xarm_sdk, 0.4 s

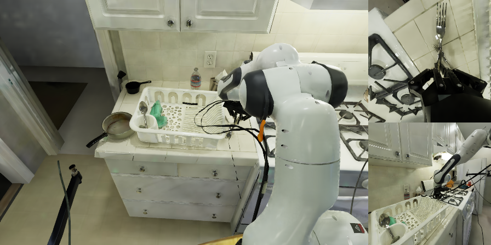R 638 -150 48, 1 0 -100, 66 75 0, 16. Camera -88 273 837, 69 -14 -71, -19 -98 0
arm.set_servo_cartesian([638.4, -149.8, 48.2, 179.8, 0.6, 138.4])
arm.set_gripper_position(154)

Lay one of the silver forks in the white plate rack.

arm.set_servo_cartesian([651.8, -110.1, 154.0, 179.6, 7.0, 159.4])
arm.set_gripper_position(0)
